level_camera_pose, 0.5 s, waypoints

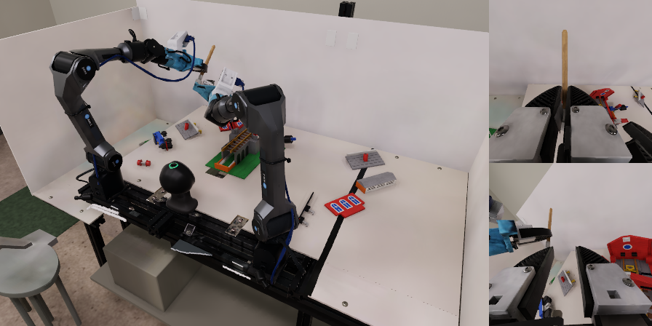R -88 455 1105, -6 7 100, 90 44 2, 39. L -154 434 1225, 60 46 65, 79 -21 -58, 9. Camera 840, 0 57 82, 100 0 0
R478614526494507600590544502039 L462608556560546565579479442009

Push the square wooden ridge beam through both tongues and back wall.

R465615534487494599583554515038 L462606558560543568580478444000
